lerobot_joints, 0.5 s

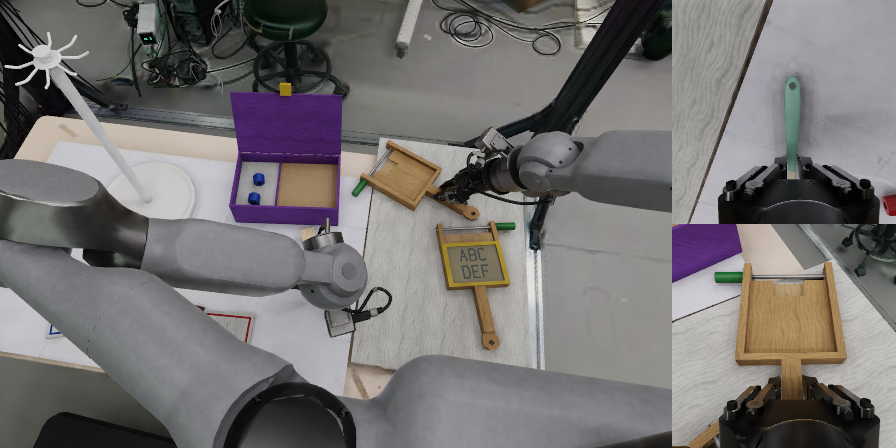R joints 32 68 -103 79 91 -17 -10, 565 24 16, 24 48 -85, 90 -44 0, 22. L joints 152 28 -80 -132 44 21 64, 321 254 21, 32 15 -93, -42 91 0, 11. Camera 6 173 872, 46 7 -88, 15 -99 0
{"right_j1.pos": 32.4, "right_j2.pos": 68.1, "right_j3.pos": -102.9, "right_j4.pos": 79.2, "right_j5.pos": 91.4, "right_j6.pos": -17.1, "right_j7.pos": -9.5, "right_grip.pos": 25, "left_j1.pos": 152.3, "left_j2.pos": 27.7, "left_j3.pos": -79.8, "left_j4.pos": -132.1, "left_j5.pos": 44.4, "left_j6.pos": 20.8, "left_j7.pos": 64.2, "left_grip.pos": 12}

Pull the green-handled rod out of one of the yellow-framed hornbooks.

{"right_j1.pos": 32.4, "right_j2.pos": 68.1, "right_j3.pos": -102.9, "right_j4.pos": 79.2, "right_j5.pos": 91.4, "right_j6.pos": -17.1, "right_j7.pos": -9.5, "right_grip.pos": 0, "left_j1.pos": 151.9, "left_j2.pos": 29.7, "left_j3.pos": -76.5, "left_j4.pos": -131.2, "left_j5.pos": 45.5, "left_j6.pos": 22.5, "left_j7.pos": 62.1, "left_grip.pos": 0}
